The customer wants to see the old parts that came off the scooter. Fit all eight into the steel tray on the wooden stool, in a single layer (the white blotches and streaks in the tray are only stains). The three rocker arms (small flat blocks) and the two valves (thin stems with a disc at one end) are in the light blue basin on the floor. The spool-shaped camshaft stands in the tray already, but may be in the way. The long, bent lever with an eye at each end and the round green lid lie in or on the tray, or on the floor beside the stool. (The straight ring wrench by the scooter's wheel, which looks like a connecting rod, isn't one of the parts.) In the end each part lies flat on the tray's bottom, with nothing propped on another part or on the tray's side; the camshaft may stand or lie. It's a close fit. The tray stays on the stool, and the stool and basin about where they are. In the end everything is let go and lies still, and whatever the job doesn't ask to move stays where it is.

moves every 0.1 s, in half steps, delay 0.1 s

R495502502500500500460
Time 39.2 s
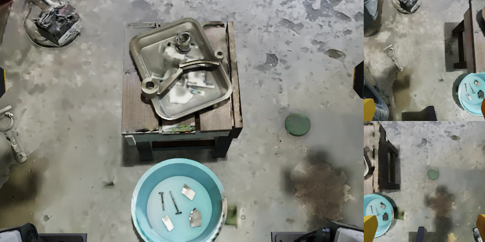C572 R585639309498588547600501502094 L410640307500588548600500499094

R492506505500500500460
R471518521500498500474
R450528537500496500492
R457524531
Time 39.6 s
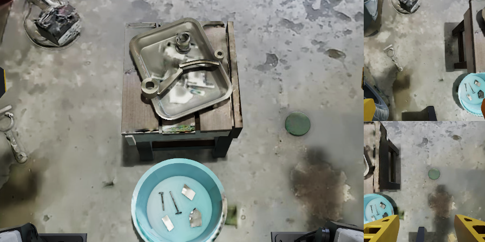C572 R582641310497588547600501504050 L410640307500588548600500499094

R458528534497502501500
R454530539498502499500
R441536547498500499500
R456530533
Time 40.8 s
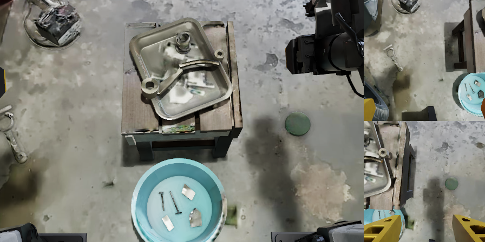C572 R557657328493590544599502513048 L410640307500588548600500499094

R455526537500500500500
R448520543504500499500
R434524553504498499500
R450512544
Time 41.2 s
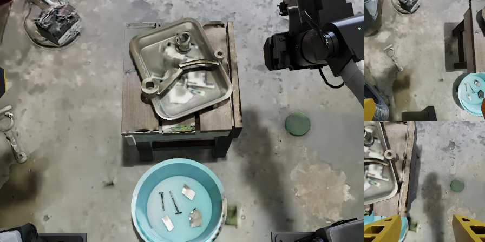C572 R548664333492591540599501516048 L410640307500588548600500499094

R449504547508498501500
R445502552510498502500
R431508560509496503500
R448508545
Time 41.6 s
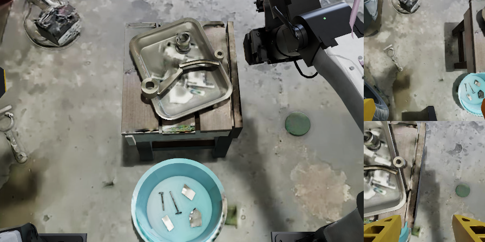C572 R540670339492592539598501519048 L410640307500588548600500499094

R447508547506498502500
R439506552508498503500
R428512559508496503500
R443510545506498502500
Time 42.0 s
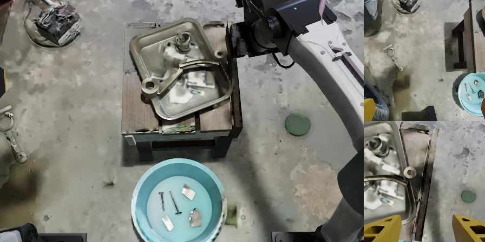C572 R532675345491592538598501522048 L410640307500588548600500499094

R445510546508498503500
R438506554509498503500
R427512561509496503500
R441512545506498502500
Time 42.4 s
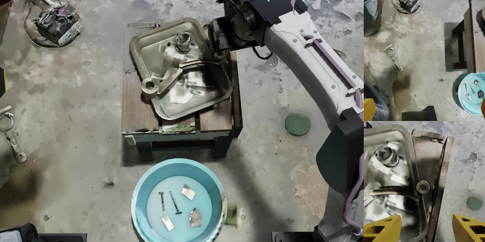C572 R523680352489592537597501524048 L410640307500588548600500499094

R444516543506498502500
R440512548506498502500
R430518553506496502500
R445516535
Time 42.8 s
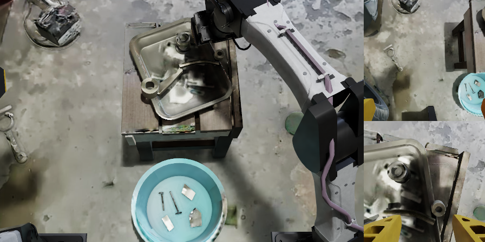C572 R514684359488592538596502527048 L410640307500588548600500499094

R449522530504496501500
R453516530
R452514534506498502500
R460516522
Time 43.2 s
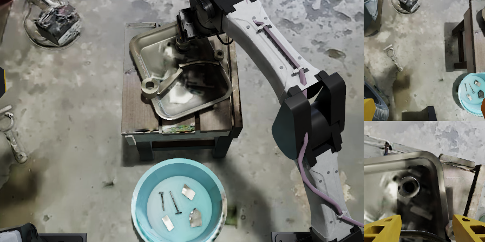C572 R507689364487592537596502529048 L410640307500588548600500499094

R467516514
R473514509
R478512509506502500500
R477510511506502500500
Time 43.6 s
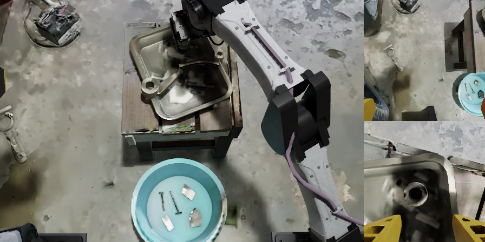C572 R504694365487592536595501531048 L410640307500588548600500499094

R480512508506502500500
R483514507
R485516505
R487522500
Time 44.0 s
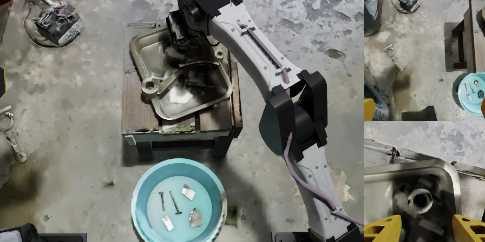C572 R502694366486591538595501531048 L410640307500588548600500499094

R488522498501504496500
R490518498
R490516498
R494516500
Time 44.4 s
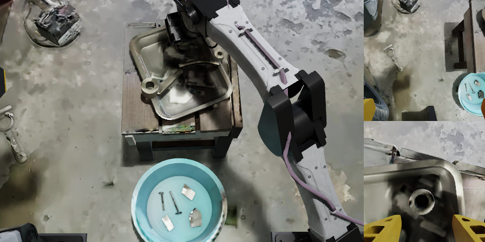C572 R501695366487591539595501530048 L410640307500588548600500499094

R493516502
R494516500
R493514502
R493514502
R493514502
R493514502
R493514502
R493514502
R493512502
R494510500
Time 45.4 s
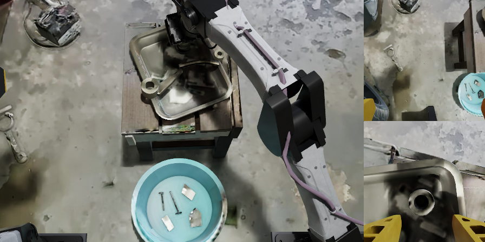C572 R501696366488591539596500529048 L410640307500588548600500499094

R494504500
R496500501
R497500501
hold
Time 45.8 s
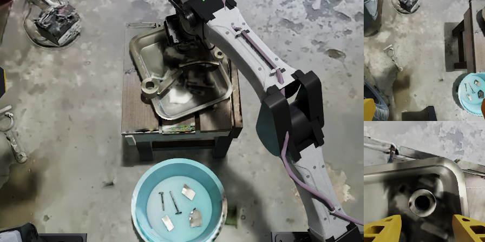C572 R501697366488591539596500529048 L410640307500588548600500499094

hold
hold
hold
hold
hold
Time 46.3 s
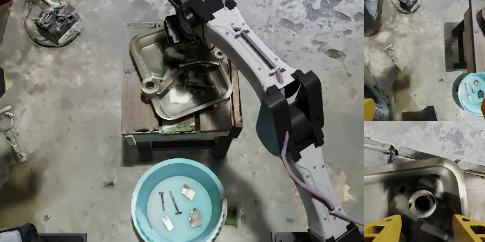C572 R501698366489591539596500529048 L410640307500588548600500499094

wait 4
R497510503500494500500
R494524506500488500500
R492538505500482500500
R492546504496478499500
R496544499494478498500
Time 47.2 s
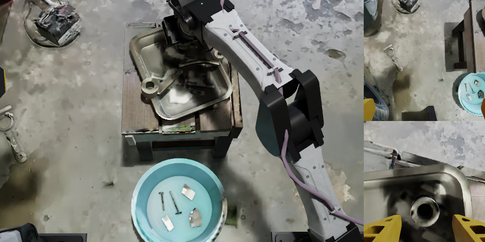C572 R499700368487590541595499532048 L410640307500588548600500499094

R496538501496484501500
R498532499496488501500
R501532498495492502500
R501528498495492502500
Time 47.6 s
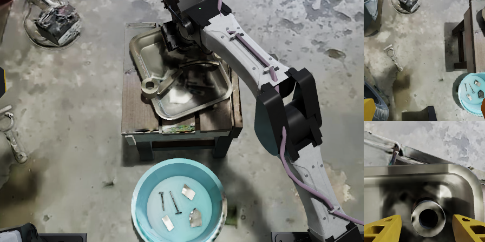C572 R498705368485590541593498537048 L410640307500588548600500499094

R501528496494494500500
R501524498496494501500
R502526501495494502500
R503522499496494501500
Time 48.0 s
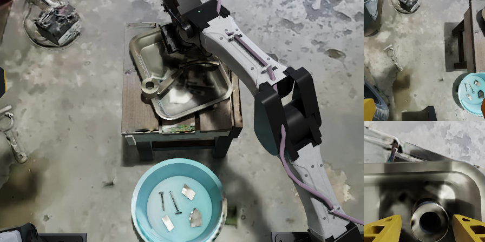C572 R498707367485590540593498538048 L410640307500588548600500499094

R503520499496494501500
R501516498496496501500
R503514499495496502500
R503514499495496502500
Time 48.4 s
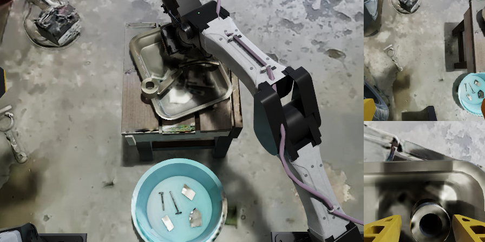C572 R498708367485591540592498538048 L410640307500588548600500499094

R503512499
R503512499497496503500
R503512499497496501500
R503510499
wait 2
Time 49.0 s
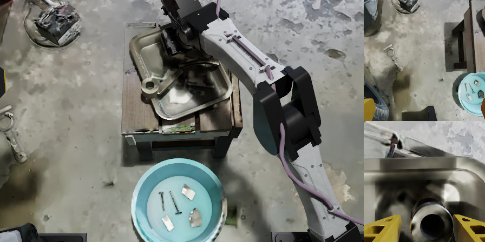C572 R498710367485591539592499539048 L410640307500588548600500499094

R502502501497496501460
R502502501497496501460
R500502500497496501464
R499502502497498501464
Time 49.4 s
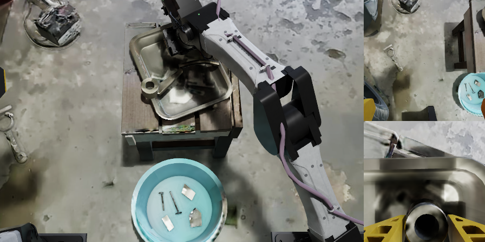C572 R498710367485591539592498539037 L410640307500588548600500499094

R499500502497498503464
R499488504501498504490
R496474505
R495466502501492504490
R493454502501484504490
R485452499501480504490
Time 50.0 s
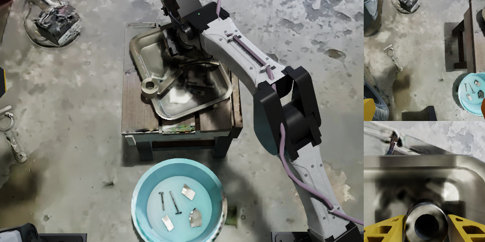C572 R499709366485591537591498541037 L410640307500588548600500499094

R478450501502478505490
R475450506506480506490
R478456507508486507490
R480460503506488506490
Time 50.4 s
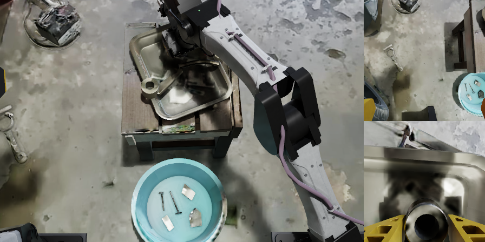C572 R498707365483592534588499548037 L410640307500588548600500499094

R480462501506488506490
R477460500506486506490
R475460497504486506490
R474460497506488506490
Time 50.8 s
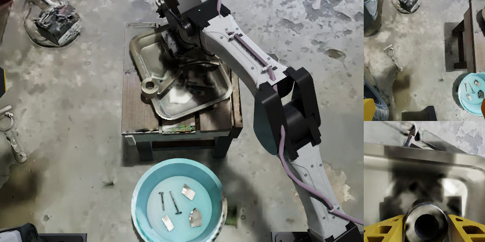C572 R497707364481593533586499552037 L410640307500588548600500499094

R474458501506490506490
R477458504508492507490
R480458508508494507490
R482460508508496507490
